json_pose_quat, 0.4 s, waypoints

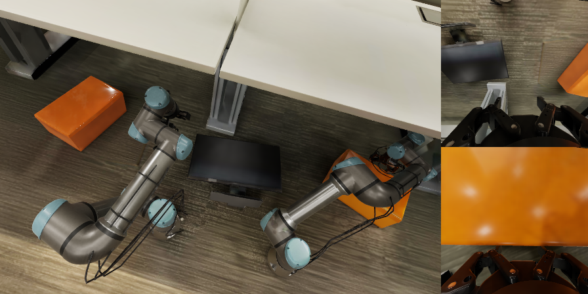R 649 -793 125, -4 1 -100, 40 92 0, 88. L 372 379 436, 51 1 -86, -3 100 -1, 87. Camera -299 102 1289, 56 4 -83, 25 -96 12
{"right": {"position": [0.649, -0.793, 0.125], "rotation": [0.020, -0.203, -0.979, -0.003], "gripper": 0.088}, "left": {"position": [0.372, 0.379, 0.436], "rotation": [0.264, -0.015, 0.964, -0.001], "gripper": 0.087}}

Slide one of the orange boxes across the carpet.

{"right": {"position": [0.615, -0.778, 0.127], "rotation": [0.020, -0.203, -0.979, -0.002]}}
